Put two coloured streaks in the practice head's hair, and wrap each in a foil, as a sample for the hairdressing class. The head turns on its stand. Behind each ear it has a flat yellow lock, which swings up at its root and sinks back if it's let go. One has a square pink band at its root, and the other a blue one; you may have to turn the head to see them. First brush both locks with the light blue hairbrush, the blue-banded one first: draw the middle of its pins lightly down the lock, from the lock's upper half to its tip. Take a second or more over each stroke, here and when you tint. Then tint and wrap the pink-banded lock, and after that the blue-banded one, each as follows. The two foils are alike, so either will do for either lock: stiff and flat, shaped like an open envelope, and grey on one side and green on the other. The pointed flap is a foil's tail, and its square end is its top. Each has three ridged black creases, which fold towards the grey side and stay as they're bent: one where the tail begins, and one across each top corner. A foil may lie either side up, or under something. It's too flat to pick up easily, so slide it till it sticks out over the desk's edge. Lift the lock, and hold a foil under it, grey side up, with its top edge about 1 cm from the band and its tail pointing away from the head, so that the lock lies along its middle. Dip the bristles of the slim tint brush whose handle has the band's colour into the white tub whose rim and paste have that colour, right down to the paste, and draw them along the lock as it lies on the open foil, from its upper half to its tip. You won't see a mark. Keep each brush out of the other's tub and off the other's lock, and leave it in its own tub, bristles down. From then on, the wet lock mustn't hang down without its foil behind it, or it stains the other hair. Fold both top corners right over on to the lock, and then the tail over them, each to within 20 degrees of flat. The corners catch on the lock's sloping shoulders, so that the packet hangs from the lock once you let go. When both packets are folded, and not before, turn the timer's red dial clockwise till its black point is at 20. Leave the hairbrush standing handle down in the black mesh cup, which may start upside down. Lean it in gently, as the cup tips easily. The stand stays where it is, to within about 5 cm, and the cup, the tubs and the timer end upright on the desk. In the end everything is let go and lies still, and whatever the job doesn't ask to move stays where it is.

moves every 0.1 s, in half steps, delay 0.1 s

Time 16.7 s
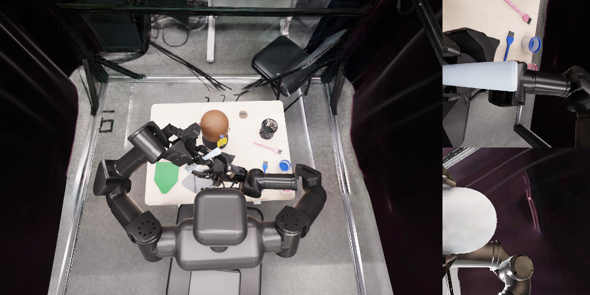C570 R471755323406471516492473404070e601748295 L490743324573564477493474404045e398735294

hold
hold
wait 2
L479480506
L456460514
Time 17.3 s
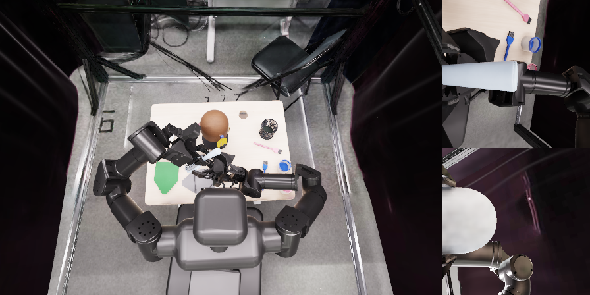C570 R471755323406471516492472404070e601748295 L490742324573564477493473404049e397734294

L457454527497502506540
L471456530494504511540
R533510518477508496490 L504458545486510526539
R564524536455518496490 L532460558482516539521e578354580
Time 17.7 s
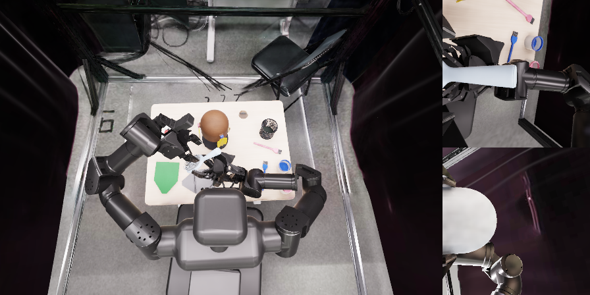C570 R472756323406472518491469405070e602747294 L483733329568567471491469405085e397721297

R579530541446520496490 L549468572479522545510e615342578
R577530535446520496490 L548472586479522545500
R577528535448520497490 L544488590488520534500
R577526535448520497490 L537500589494518522500
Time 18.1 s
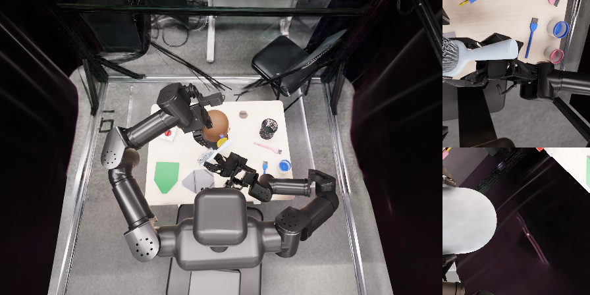C570 R487762332410486541477436426070e613741286 L494726342540577450483452414100e421695311

R578524536449520496490 L524518596505518506500
R578522539449520496490e544460453 L515536609520518492500e606496507
R570518539455518496490e535466461 L506554594526514475500
R561514539459518497490 L501566576532510467500
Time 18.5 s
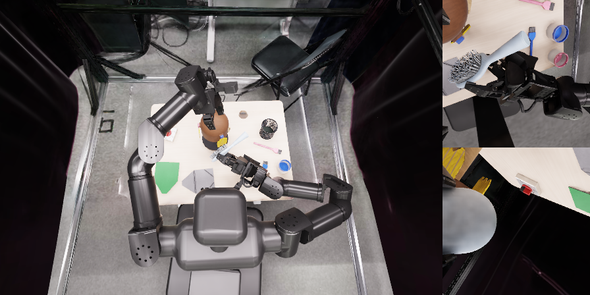C570 R503769340417509555466415461070e622734279 L502731360533580449467459415100e443685313

R539508535473512498490 L497558552528508465500
R517500533486506500490 L499550534525508468500
R500498533494504500490 L496546525525506471500
R489496532 L498548524525506471500
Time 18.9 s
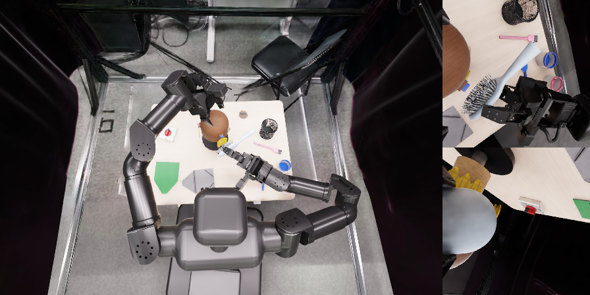C570 R510772347421520558462409481070e625730277 L502742371550579465456488411100e435694315

R491496520 L498528510512504483500
R498498510 L499512499
R500498503
hold
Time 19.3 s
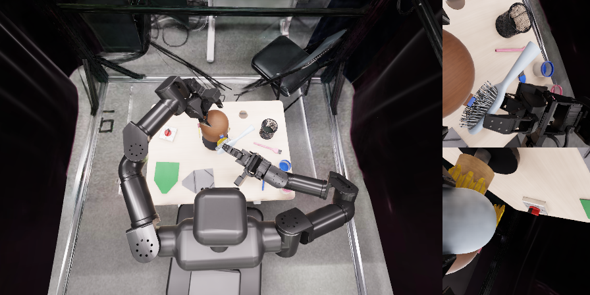C570 R508772350422520559462409481070e623731279 L501747373557576470454500411100e429699315

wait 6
R499500501
R498500504
R498500504
R500502506
R498502507
R498502507
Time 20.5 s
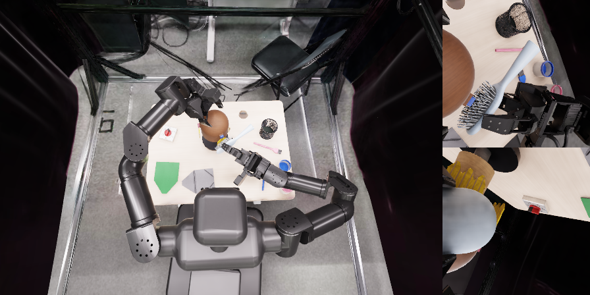C570 R508771351422520559462409481070e623731279 L501747373557576470454500411100e429699315

R497502506
R497502506
R500502506
R500500506
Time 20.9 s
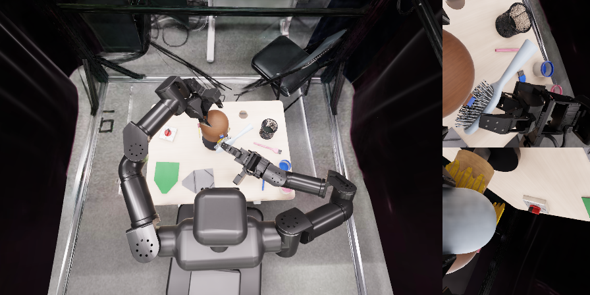C570 R507772351422520559462409481070e622732280 L501747373557576470454500411100e429699315

R498502507500498500490
R498502507
R500500508
R498500507
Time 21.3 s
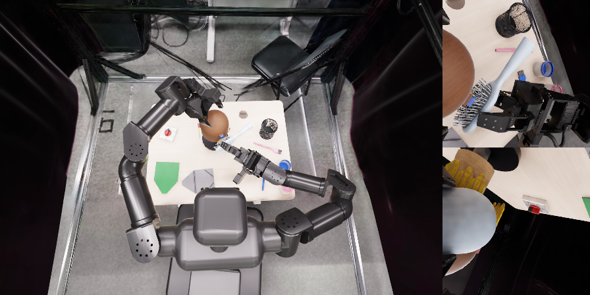C570 R506772352421520558463409480070e622732281 L501747373557576470454500411100e429699315

R498500504
R500500500
hold
R501500499
hold
R501510499
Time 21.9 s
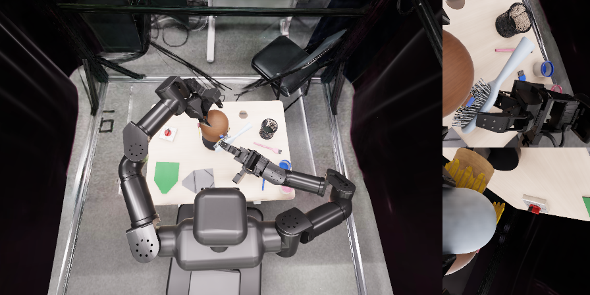C570 R506772353421520558463409480070e621732281 L501747373557576470454500411100e429699315

R500522503
R500530506
R501532504
R506534503
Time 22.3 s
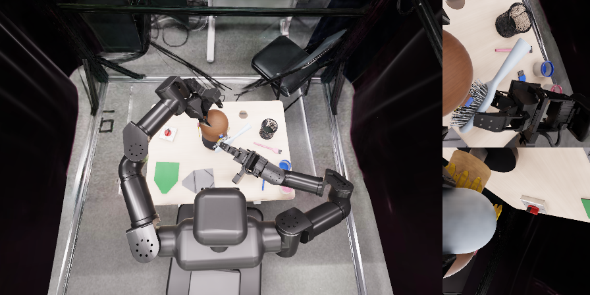C570 R505774353420519557463409479070e621733282 L501747373557576470454500411100e429699315

R506534503
R506534503
R504534502
R507534502
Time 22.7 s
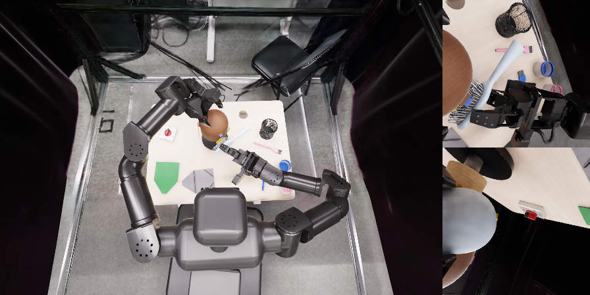C570 R505780353420519557463409479070e619736282 L501747373557576470454500411100e429699315

R506534503
R504532504
R503532503
R504534502
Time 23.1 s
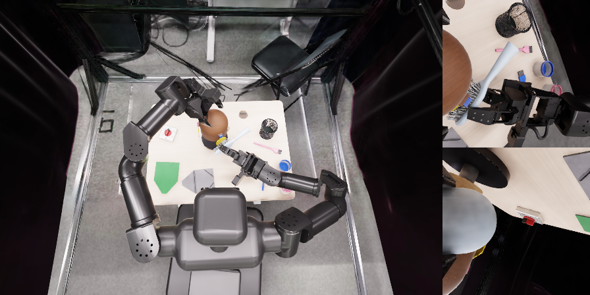C570 R505785353420519557463409479070e618738283 L501747373557576470454500411100e429699315

R504534502
R506534503
R506534503
R507534502
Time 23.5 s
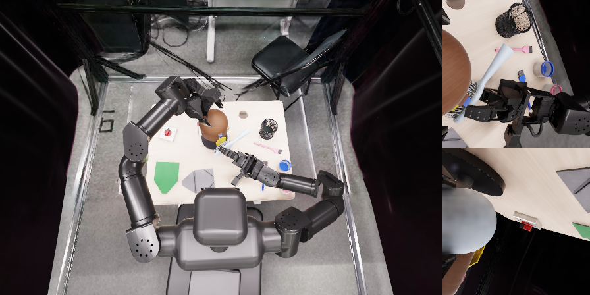C570 R505790353420519557463409480070e617740283 L501747373557576470454500411100e429699315

R506534500e495520491
R509520492e502512484
R510508485
R510502485
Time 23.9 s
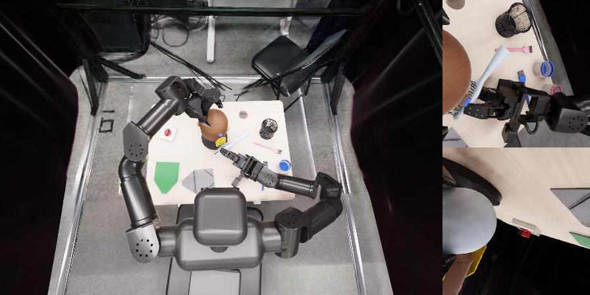C570 R506794352421520558463409480070e616742282 L501747373557576470454500411100e429699315

R507500487
R503500494
R506492489
R510482482
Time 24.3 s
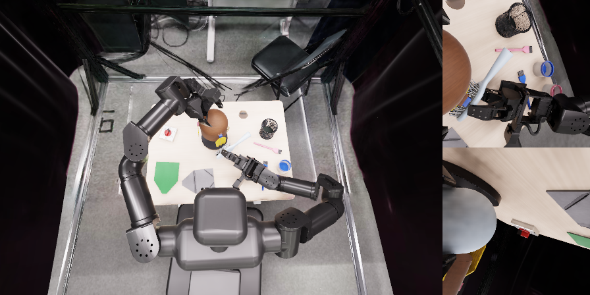C570 R507794350421520558463409480070e618741280 L501747373557576470454500411100e429699315

R513476479
R513474479
R507484487
R501494499
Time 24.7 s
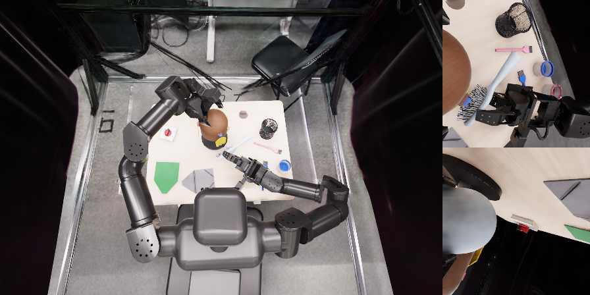C570 R509790346421520558463409480070e620739278 L501747373557576470454500411100e429699315

R498500504
R497500506
R500500500
R500500500
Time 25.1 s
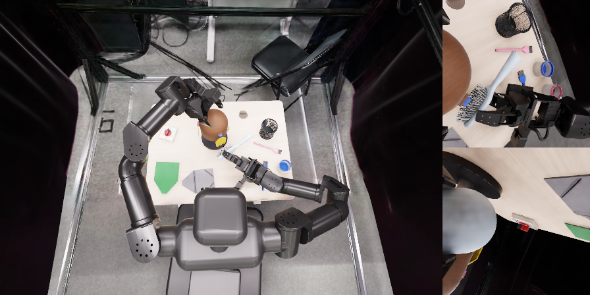C570 R509789347421520558463409480070e620739278 L501747373557576470454500411100e429699315

hold
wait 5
L499508501
L497518503
L496524507
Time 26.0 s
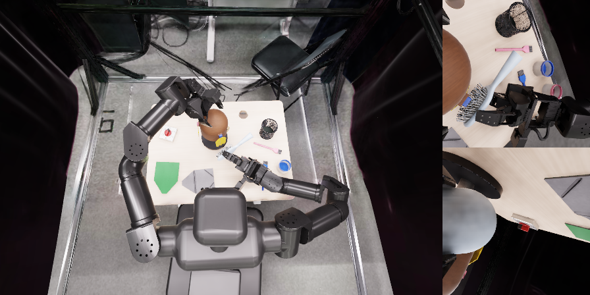C570 R509789347421520558463409480070e620739278 L501748373557576470453500412100e429699315

L494526508
L494528505
L494528505
L496520504
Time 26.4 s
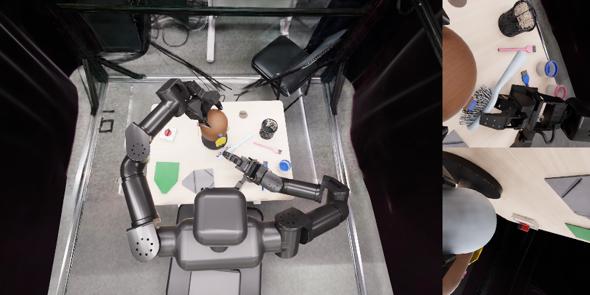C570 R509789347421520558462409480070e620739278 L501753374557576470453500412101e430702315

L494514503
L496512501
L494512500
L494512500
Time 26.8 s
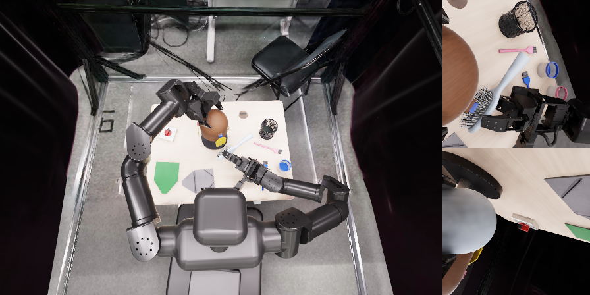C570 R509789347421520558462409480070e620739278 L501754374558576470453501412102e428702315

L494512500
L494512500
L494514500
L496514504500482503500
L496514507500466503500
L498512504500462503500e448494483
L501512501500464503495e455500484
L506510500500464500495
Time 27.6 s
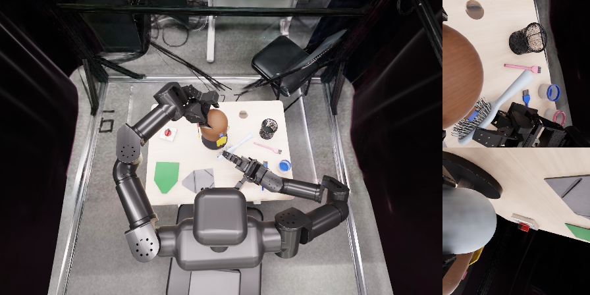C570 R509789347421520558462409480070e620739278 L500755377563576484476500403105e422700313

L504510502501462501495
L498510504500462503505
L498510504500462503500
L497510506500462503500
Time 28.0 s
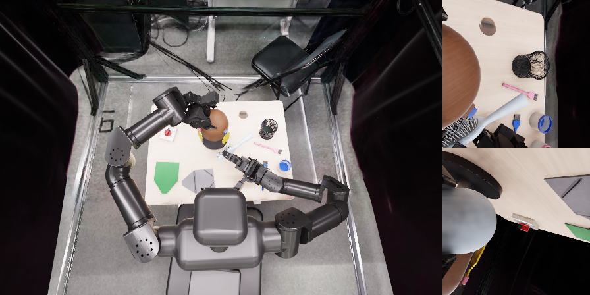C570 R509789347421520558462409480070e620739278 L501755378565576503504500400106e415699310

L494510505500462503500
L494510505499462501500e486524497
L494510505499462501500e490532498
L494510505500460500500
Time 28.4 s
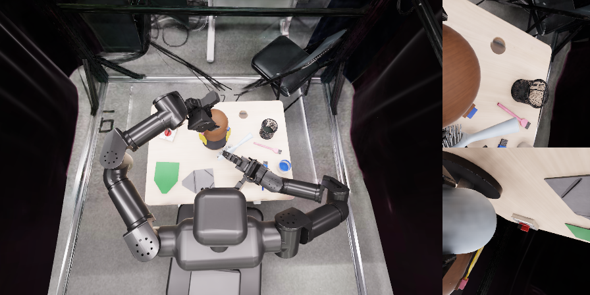C570 R509789347421520558462409480070e620739278 L501755380561576522533500406106e412701309

L493512504499462501500
L493512504499462501500
L493512504499462501500
L493514504499462501500
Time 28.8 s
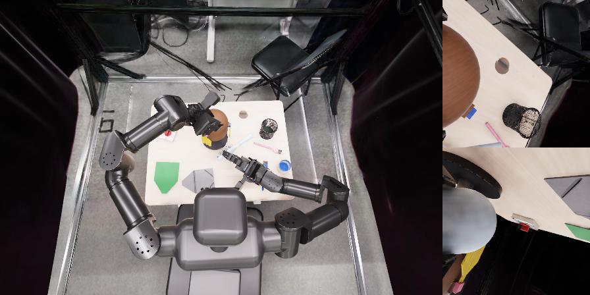C570 R509789347421520558462409480070e620739278 L500755381552576539559501419106e412705309

L491514503499462501500
L491514503499462501500e506540503
L491514503497462500500e507542502
L491516503497462500500
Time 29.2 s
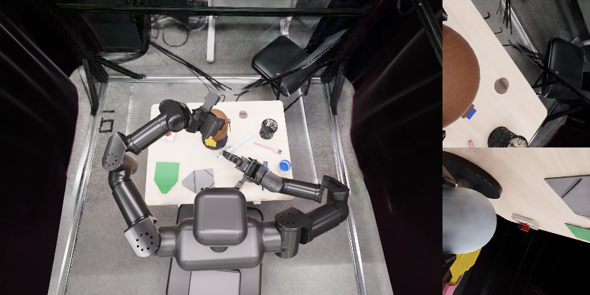C570 R509789347421520558462409480070e620739278 L499755382539576552580501439106e413711310

L490516501497462500500
L492516500499470501500
L494516497499478501500
L497518497497490503500
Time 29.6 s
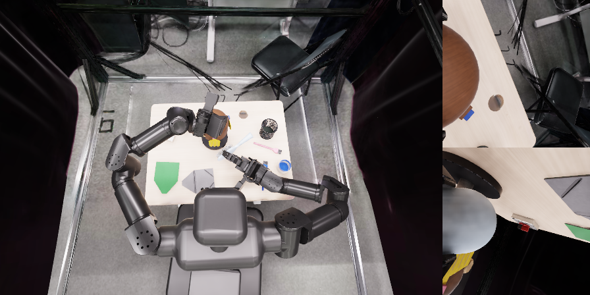C570 R509789347421520558462409480070e620739278 L498755383526575561592500461106e414715310

L499518496
L499494496
L497470494
L499450499
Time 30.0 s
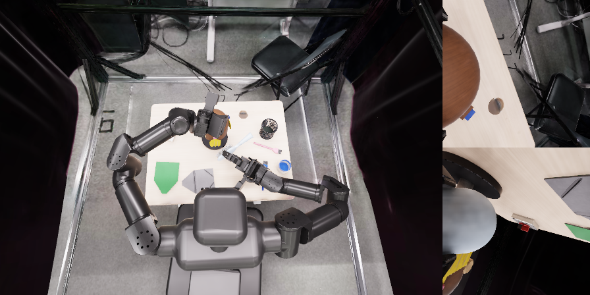C570 R509789347421520558462409480070e620739278 L497754383523576560593500463104e414715310

L498440504
L497462506501498499514e506494503
L497488506e504506502
L499504501
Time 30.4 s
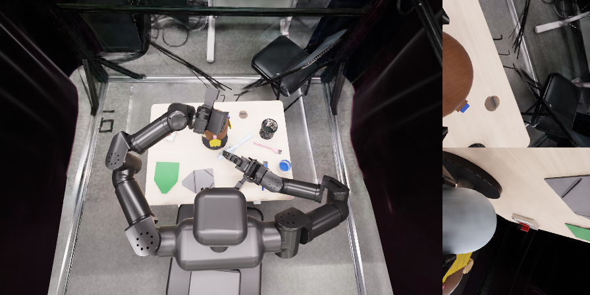C570 R509789347421520558462409480070e620739278 L498746383524576560593500463102e415712311

hold
L500500500
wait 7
R475464494500524500490
R448430486500546500490
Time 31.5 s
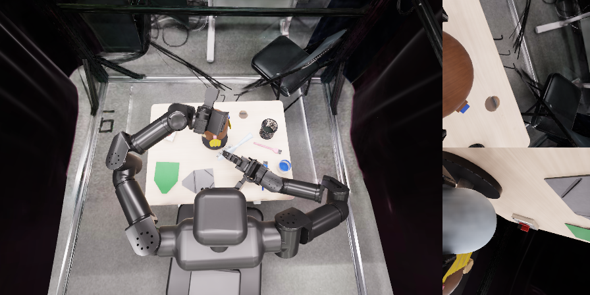C570 R509788348424521562460410482070e619740278 L498746383523576560593500464104e415712311

R423414468497544508490
R430424472497542508490
R453454500497526506490
R470482520497508506490e460528513
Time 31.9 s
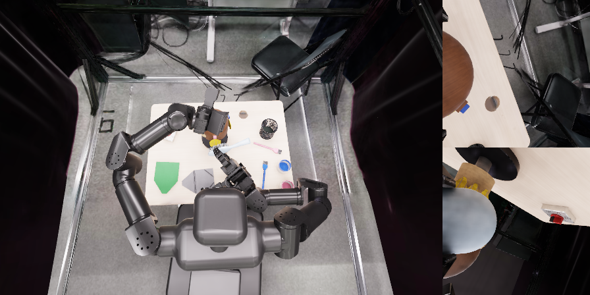C570 R496772345448521583458409496070e606754283 L498746383523576560593500464104e415712311

R496496528e489510502
R501496513
hold
hold
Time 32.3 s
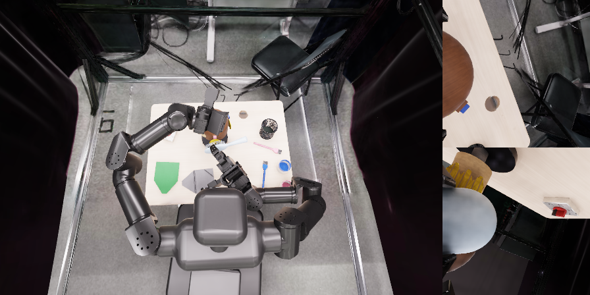C570 R496772348449520584459409497070e603757284 L498746383523576560593500464104e415712311

hold
R501502504
R500502506
R501502507
R500500506
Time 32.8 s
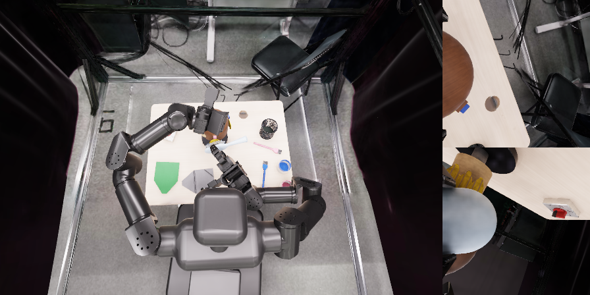C570 R496772349450521584458409498070e603757284 L498746383523576560593500464104e415712311

R498498507
R498498507
R500498508
R500498508
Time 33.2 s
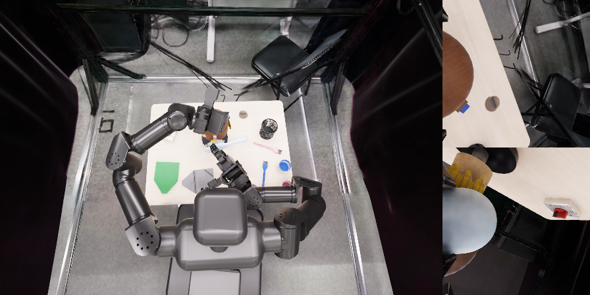C570 R496772350450521584458409498070e602757285 L498746383523576560593500464104e415712311

R500498508
R498498507
R498498507501500499490
R500498506
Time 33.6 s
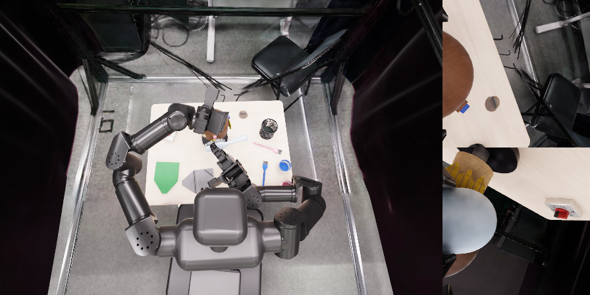C570 R496772351450521584458409497070e602756285 L498746383523576560593500464104e415712311

R500498506
R498500507
R500500508
R500500500
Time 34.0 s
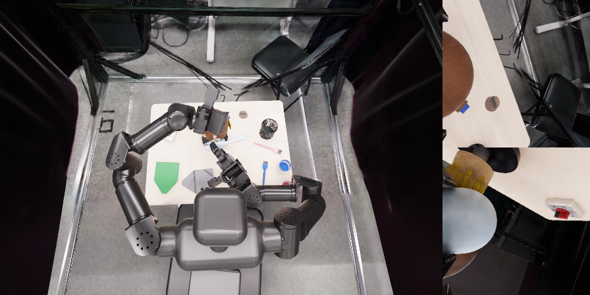C570 R495772352449521584458409497070e602756285 L498746383523576560593500464104e415712311

R500500500
hold
hold
hold
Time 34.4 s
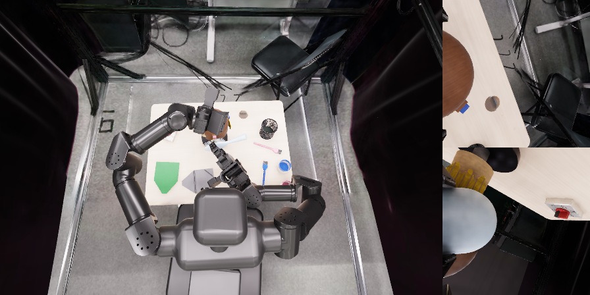C570 R495772352450521584458409497070e602756285 L498746383523576560593500464104e415712311

R500510500
R500520500
R500530500
R501532504
R504532504
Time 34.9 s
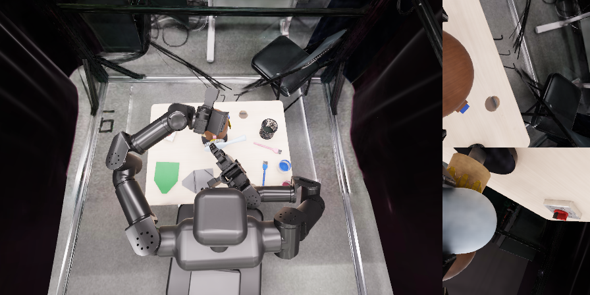C570 R495775351449520584458409496070e601757285 L498746383523576560593500464104e415712311

R506532503
R504534502
R504534502
R504534502
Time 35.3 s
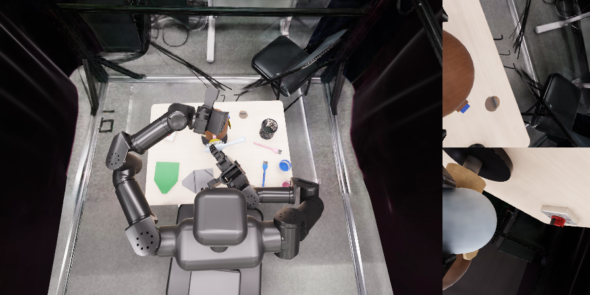C570 R495780351449520584458409496070e601759284 L498746383523576560593500464104e415712311

R506534500
R506534500
R506532500
R504530502
